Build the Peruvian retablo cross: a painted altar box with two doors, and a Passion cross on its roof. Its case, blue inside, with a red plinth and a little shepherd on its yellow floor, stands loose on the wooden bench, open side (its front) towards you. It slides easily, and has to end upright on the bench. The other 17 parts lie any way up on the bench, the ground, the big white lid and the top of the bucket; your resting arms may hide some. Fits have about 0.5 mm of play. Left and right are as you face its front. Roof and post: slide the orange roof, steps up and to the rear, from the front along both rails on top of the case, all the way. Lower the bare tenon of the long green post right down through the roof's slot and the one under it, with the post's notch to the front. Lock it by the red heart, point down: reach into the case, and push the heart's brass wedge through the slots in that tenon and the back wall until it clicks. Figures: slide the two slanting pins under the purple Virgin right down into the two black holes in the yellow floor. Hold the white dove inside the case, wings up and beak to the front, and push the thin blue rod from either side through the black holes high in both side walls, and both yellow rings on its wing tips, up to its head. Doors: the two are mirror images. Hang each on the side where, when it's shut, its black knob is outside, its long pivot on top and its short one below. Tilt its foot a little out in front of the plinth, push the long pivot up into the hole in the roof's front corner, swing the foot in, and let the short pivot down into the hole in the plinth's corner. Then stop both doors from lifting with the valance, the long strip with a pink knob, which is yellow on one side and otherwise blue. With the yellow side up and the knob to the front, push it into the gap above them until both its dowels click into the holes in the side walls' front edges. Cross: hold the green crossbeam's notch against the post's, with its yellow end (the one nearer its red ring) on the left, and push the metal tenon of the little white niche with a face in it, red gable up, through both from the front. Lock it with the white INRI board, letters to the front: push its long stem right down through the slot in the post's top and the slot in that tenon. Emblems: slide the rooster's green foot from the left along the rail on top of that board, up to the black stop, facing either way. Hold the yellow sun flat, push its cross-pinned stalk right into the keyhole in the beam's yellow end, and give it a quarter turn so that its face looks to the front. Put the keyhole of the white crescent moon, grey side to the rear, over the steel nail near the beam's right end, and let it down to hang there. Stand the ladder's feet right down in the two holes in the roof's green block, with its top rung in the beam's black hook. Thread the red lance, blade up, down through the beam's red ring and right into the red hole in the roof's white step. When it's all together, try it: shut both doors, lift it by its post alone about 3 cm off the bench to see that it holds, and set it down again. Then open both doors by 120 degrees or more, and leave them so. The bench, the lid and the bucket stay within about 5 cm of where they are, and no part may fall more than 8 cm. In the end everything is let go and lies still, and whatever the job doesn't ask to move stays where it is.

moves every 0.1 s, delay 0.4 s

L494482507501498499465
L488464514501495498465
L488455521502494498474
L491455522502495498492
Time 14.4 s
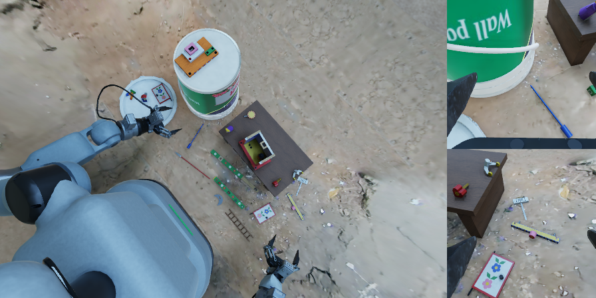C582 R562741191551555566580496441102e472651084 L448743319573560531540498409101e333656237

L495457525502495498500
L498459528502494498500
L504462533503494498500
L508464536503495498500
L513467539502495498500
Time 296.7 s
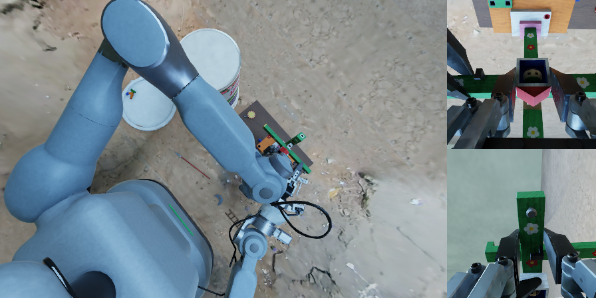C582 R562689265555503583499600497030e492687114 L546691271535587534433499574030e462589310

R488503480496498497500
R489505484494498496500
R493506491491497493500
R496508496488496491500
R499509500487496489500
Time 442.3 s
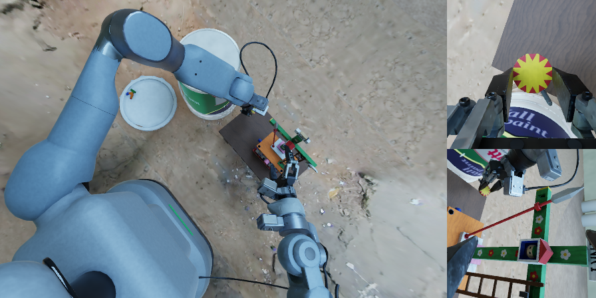C582 R541682274502543590529414541100e553623120 L531745328526596509451521415036e449606323

R498502507505504505500 L497482496511513495490
R498502507505504505500 L497483497511513495490
R497501508505504505500 L497484496511513495490
R497501508505504505500 L497483497511513494490
R497501508505504505500 L496484497511513494490
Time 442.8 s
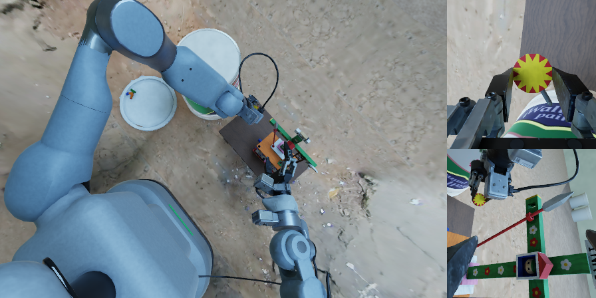C582 R539681279504534594540413530100e554627123 L532735327540589523437545437036e448597322

R498502508505504505500 L496484497510513495490
R497501508505504505500e499516506 L496485497510514495490
R499502504502502503500e498512502 L498484498510514494490
R501502501 L496485498510513495490
R503501500 L497485499510514495490
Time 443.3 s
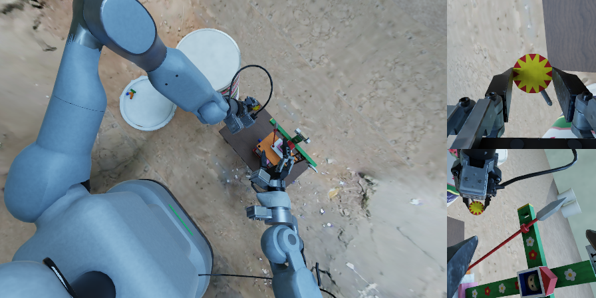C582 R537680283508525597549415518100e555632126 L531726325556578529430563466036e446591321

L497485499510514495490
L497486499509514495490
L498486498509515495490
L498486500510514495490
L498486500510514495490
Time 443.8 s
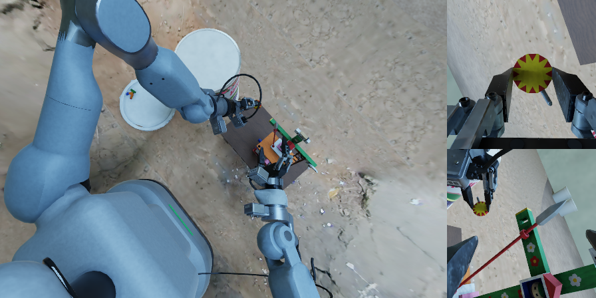C582 R537681284509523597552416515100e555635127 L531717323571565526433574498036e445587320

L498487499509515496490
L499487501509515496490e493497502
L500486502510515495490e490498503
L499486505509514495490
L499487504509515496490
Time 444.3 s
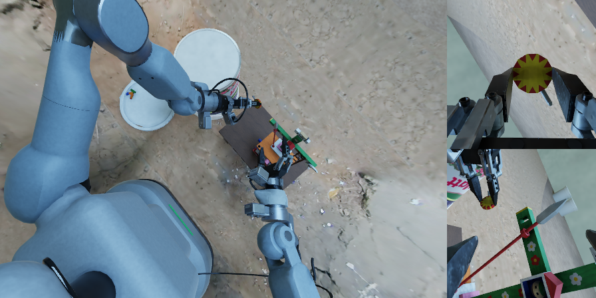C582 R537681284509523597552416515100e555635127 L530710321583555514444578529036e445584319

L500487503510515496490
L501487502510515497490e488498504
L500488502509516497490e484499506
L502485505508515496490
L502487503509516497490
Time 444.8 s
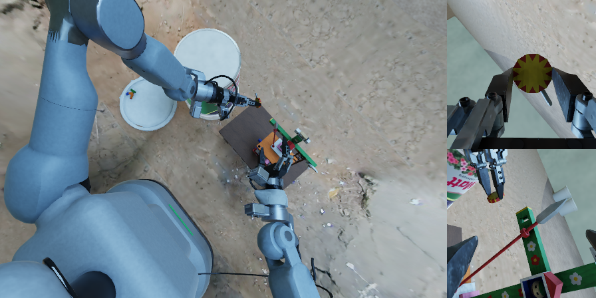C582 R537681284509523597552416515100e555635127 L530704319588547498461575553036e443583319

L501489503510516497490e492498502
L501489503510516498490e487500505
L502487504509514497490
L504486502509515497490
L502490500509516499490
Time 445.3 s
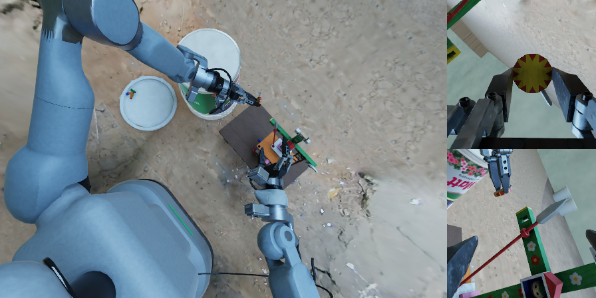C582 R537681284509523597552416515100e555635127 L528699317586545476487565575036e441581319

L501491502510516499490e494499502
L501491502510516500490e490500504
L504488504509515499490
L505488501509516499490
L503492501510516500490
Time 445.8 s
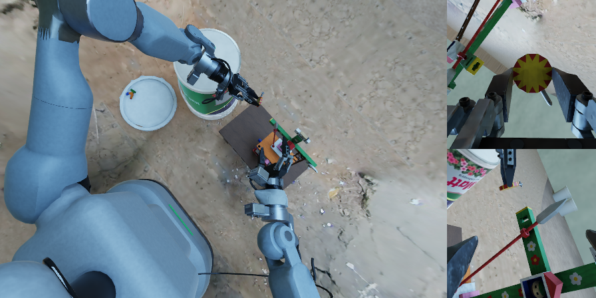C582 R537681284509523597552416515100e555635127 L527695316576549458513552585036e441580319

L502493501511516500490e502497497
L501493502511515501490e500496498
L504490502510514500490
L503492500511515501490
L503494499512515502490
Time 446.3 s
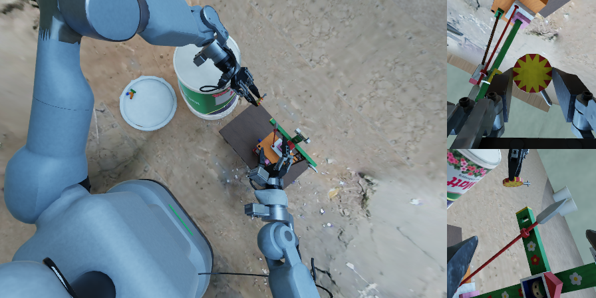C582 R537681284509523597552416515100e555635127 L525692315561559447538537584036e443578317

L502494500512515503490e508493492
L501495501512514503490e504493493
L504493499511513501490
L503495498512514502490
L502496499513514503490
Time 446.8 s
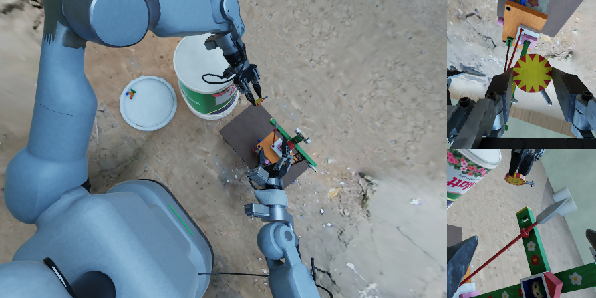C582 R537681284509523597552416515100e555635127 L524690315542572445560523577036e448575312

L501497500513513503490e506489488
L501497501514512503490e502490491
L503496496513512503490
L503497494513512503490
L502499496514511504490e504488486
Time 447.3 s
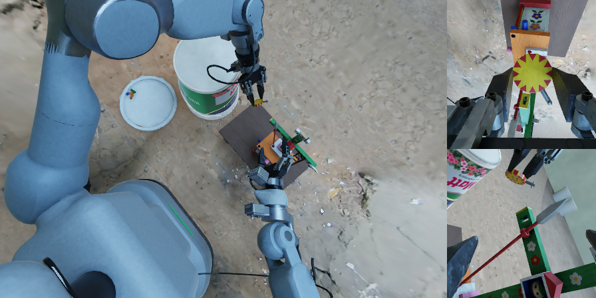C582 R537681284509523597552416515100e555635127 L524689315525586455577511563036e454570305

L499499498515511504490e500489490
L503498493514511502490
L502499493514510503490
L500500494515510504490e503489485
L499501497516509503490e499491490
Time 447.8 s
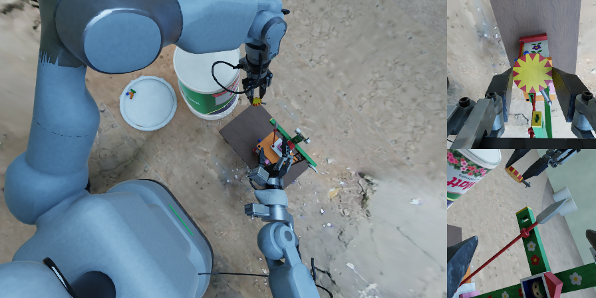C582 R537681284509523597552416515100e555635127 L523689316511596476588502548036e457563297

L502500492515509501490
L500501493516509502490
L500501493516508503490e504495488
L500501495515507502490e499500501
L505502488510505500490
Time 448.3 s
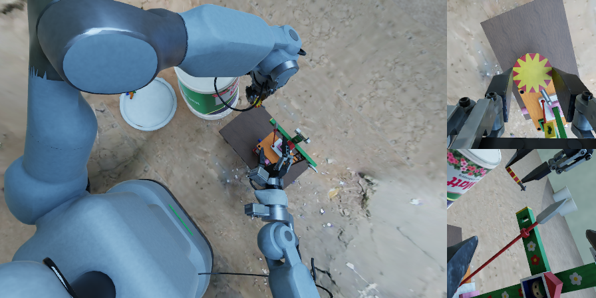C582 R537681284509523597552416515100e555635127 L524689315504600504595495532036e459558289

L505503487507504501490
L505501492504503501490e499506510
L504501492e496508516
L504501492
L507500492
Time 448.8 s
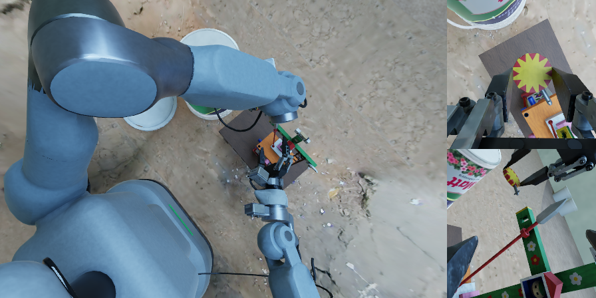C582 R537681284509523597552416515100e555635127 L524690314502596527597492521036e461556284

L507499495e497509515
L507499495e495511520
L505501494
L503500496
hold
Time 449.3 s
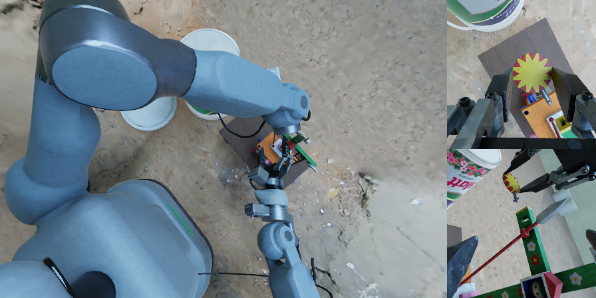C582 R537681284509523597552416515100e555635127 L526690311501595530598493518036e461559288

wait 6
L502497499501500499490
L503495498500500498490
L502496497e494504511
Le495505511
L500502497
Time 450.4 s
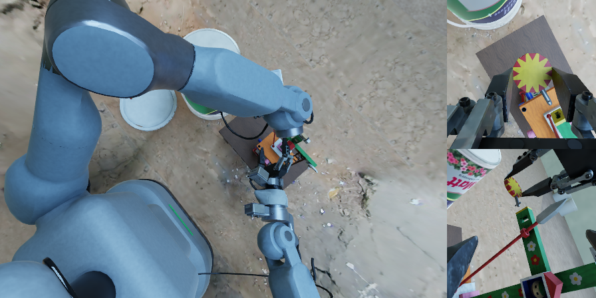C582 R537681284509523597552416515100e555635127 L527690309502596529598492519036e460561292

hold
hold
hold
hold
L502499498
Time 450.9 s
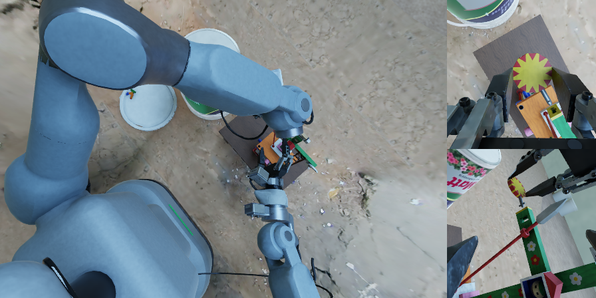C582 R537681284509523597552416515100e555635127 L528689309504596529598491519036e458562295

L504499496
L504499496e499509511
L502500497e497512515
L502501496
L503500496
L503500499
L502500498e499509509
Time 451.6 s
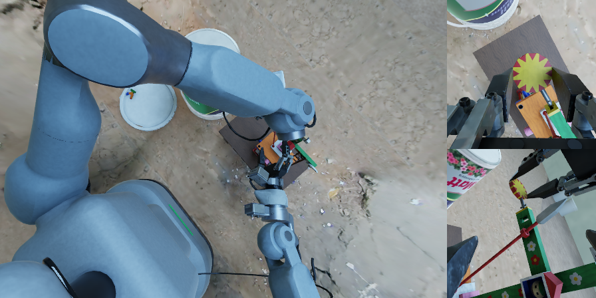C582 R537681284509523597552416515100e555635127 L528688308503596529598491519036e458564296

L502500498e498510511
L503501496
L502500498
hold
hold
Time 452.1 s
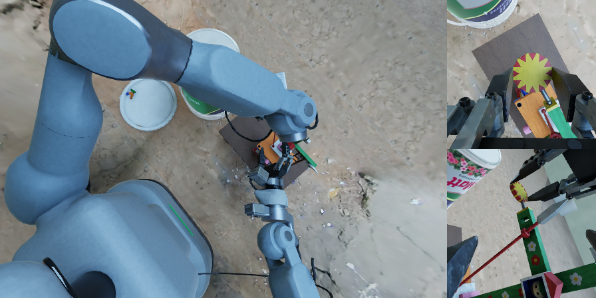C582 R537681284509523597552416515100e555635127 L529688307503596529598491519036e458566299

hold
L501500499
L503500497500501501490
L504500496
L505500495e503508504
L503500496e501509507
L502501496
L502500499
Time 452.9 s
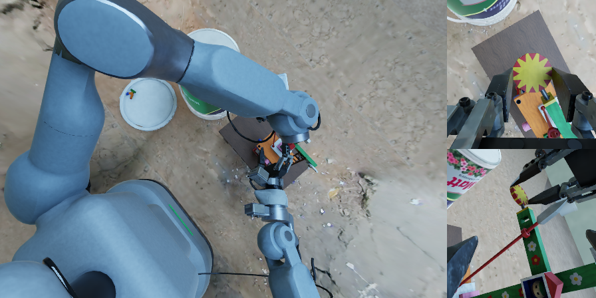C582 R537681284509523597552416515100e555635127 L531688306503596528598492518036e458568300

L502500499
hold
Le500504503
Le500504504
hold
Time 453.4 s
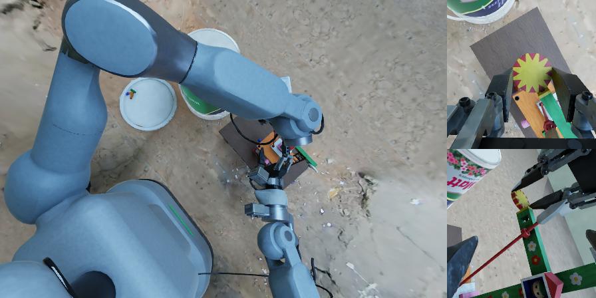C582 R537681284509523597552416515100e555635127 L532688304503596528598492518036e459570301

hold
hold
L500500500496500505490
L500500500491499510490
L503500502490499511490
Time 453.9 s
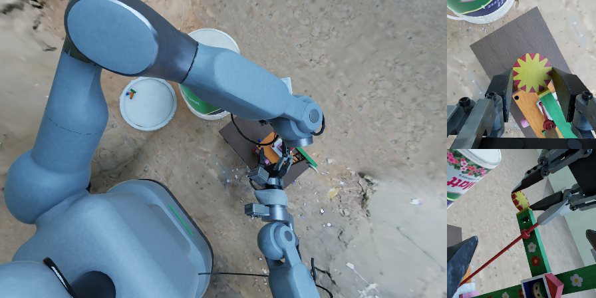C582 R537681284509523597552416515100e555635127 L532689304503596529598492518036e460571302

L503501503491499511490
L503501503495499506490e510515501
L503501503e502507503
hold
hold
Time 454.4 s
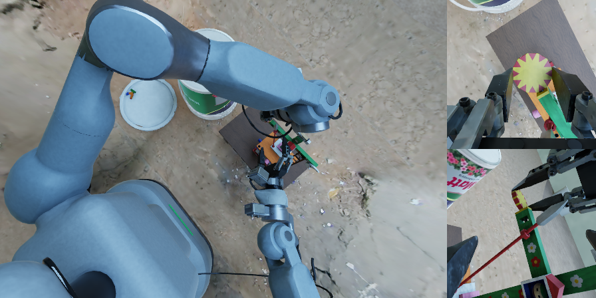C582 R537681284509523597552416515100e555635127 L531688303487598515598511518036e463575301

hold
L500500500500500500514
L500500500500500500513
L502491499500500500511
L503483498
L505476498500496497500
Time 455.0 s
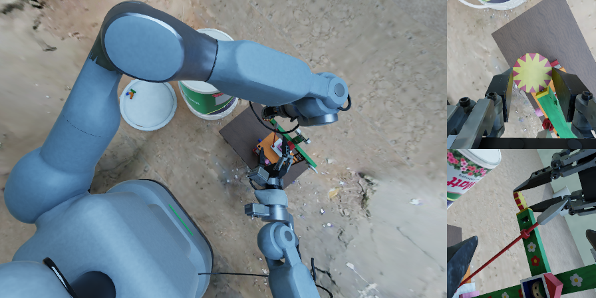C582 R537681284509523597552416515100e555635127 L532688304486598514598512518037e465577301

L505474498499493496500
L502473501498490494500
L501473503498487492500
L500473505498485491500
L500475504497485490500
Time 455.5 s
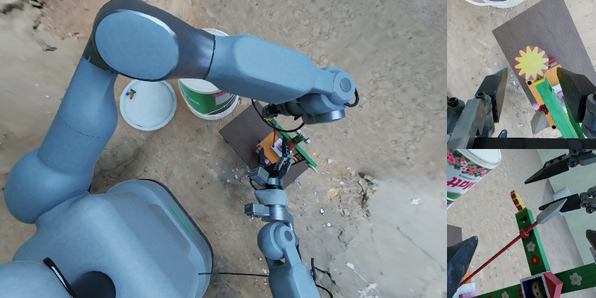C582 R537681284509523597552416515100e555635127 L533680303487598512597510524048e462574302

L499478505496486490500
L498479506496486490500e471486507
L499482507495486489500e470486506
L497484513495486490500
L494490515494486490500
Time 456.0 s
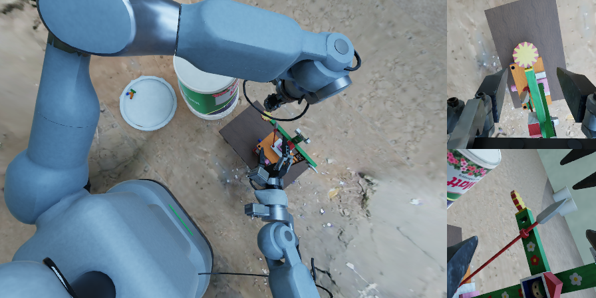C582 R537681284509523597552416515100e555635127 L533669305500600506588498547048e452569306

L496493513493487489500
L496495513492488489500e467501511
L496498515491489490500e469500508
L493502521492489491500
L493505522490488490500
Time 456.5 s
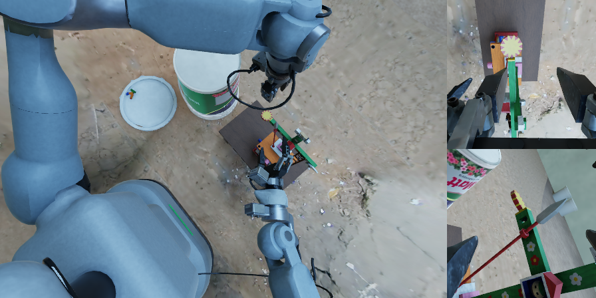C582 R537681284509523597552416515100e555635127 L533660311522598496569487571048e433568314

L493510520489489490500
L494512519488490490500e472515510
L494515519487491490500e477514508
L491518525488491492500
L491521525486491493500
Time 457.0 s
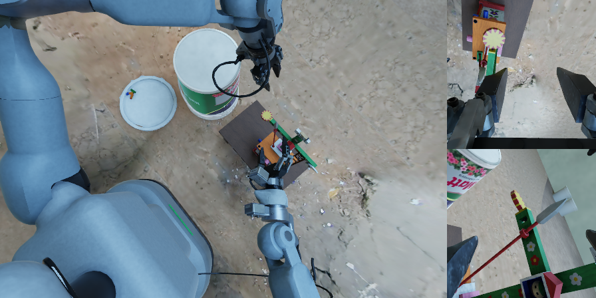C582 R537681284509523597552416515100e555635127 L532660319540591487552489585048e418573320

L493522523485491493500
L493523521485492493500
L494522520484492493500
L495521517484492494500
L494522517484493495500
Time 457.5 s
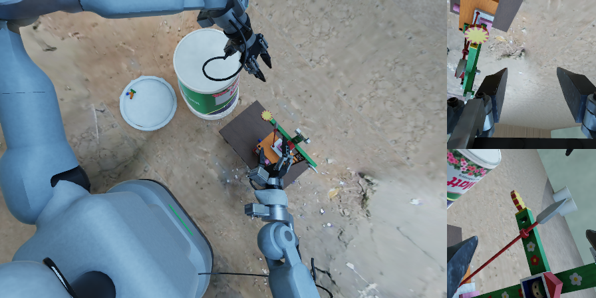C582 R537681284509523597552416515100e555635127 L530667329558577474537504593048e407584326

L495521513483494496500
L495521512483493497500
L496520509483493498500
L496519506483493498500
L497517503484494498500
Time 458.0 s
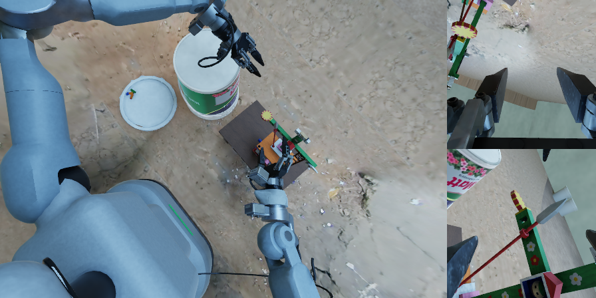C582 R537681284509523597552416515100e555635127 L527678337571558460526532591048e404599330

L497516499483494499500
L499513495483494500500
L499512491483494501500
L500510488483494501500e496519500
L499509487483494501500e493519500
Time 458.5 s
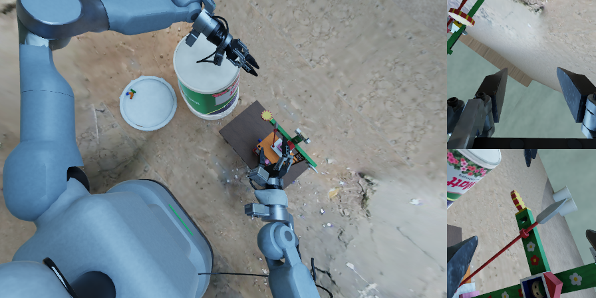C582 R537681284509523597552416515100e555635127 L526685339578540453517559579048e406610332

L499506484482494501500
L500505481482494502500
L500504479483494503500
L500503477483494503500
L500501474483494503500
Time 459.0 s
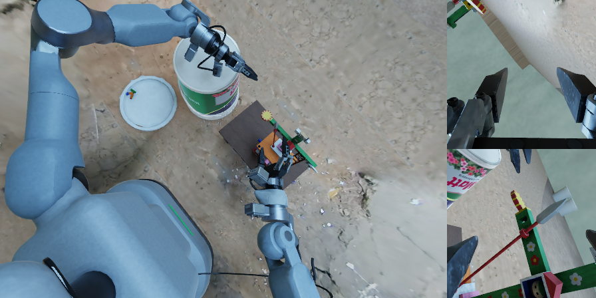C582 R537681284509523597552416515100e555635127 L526688335584526452508582557048e404618332

L500501472483494504500
L501498471483494505500
L501497469483494505500
L501496470485494504500
L501498473488495504500
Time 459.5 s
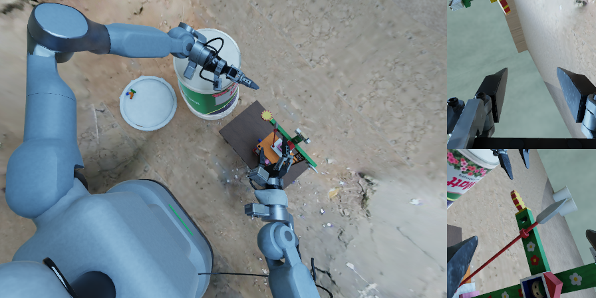C582 R537681284509523597552416515100e555635127 L527689325589517457496595529048e399621332

L501497478490496504500
L500498486494498502500
L500498489496498501500
L500499491495497502500
L499499488495498502500
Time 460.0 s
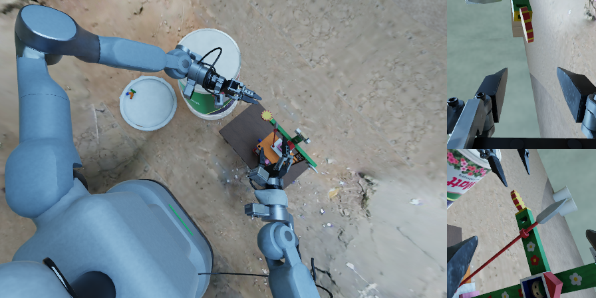C582 R537681284509523597552416515100e555635127 L528688314592515464486599504048e393621331

L500499490496499502500
L500499491496499502500
L500499492496498501500e494504498
L500500491496498501500e494504498
L500500493
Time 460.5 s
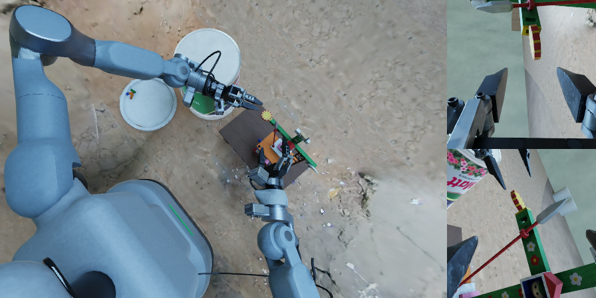C582 R537681284509523597552416515100e555635127 L528687310593514467483598495048e390621330

L500499496
hold
hold
hold
hold
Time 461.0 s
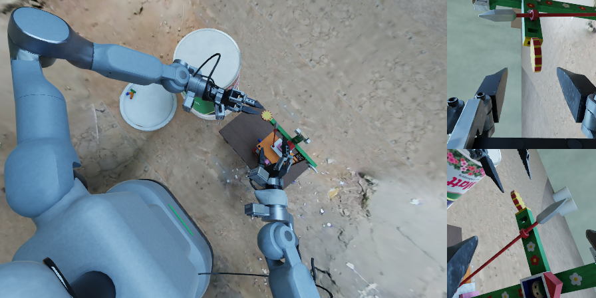C582 R537681284509523597552416515100e555635127 L528686308594514468482598490048e389622330

L506502498500500499471
L512504496500500498471
L510504496499501499480
L508503498499500499495
L509502498
L510502495
L508501498
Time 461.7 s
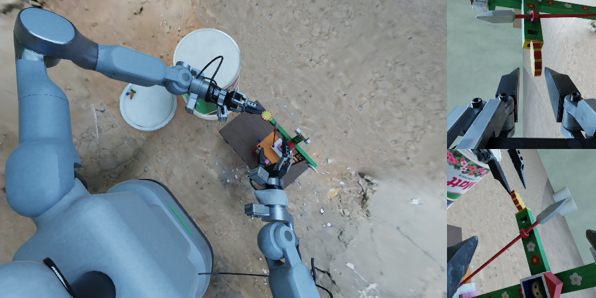C582 R537681284509523597552416515100e555635127 L531687306594513468483598489020e392623330

L506502498
L506502498
L507502497
L508502498
L505502498
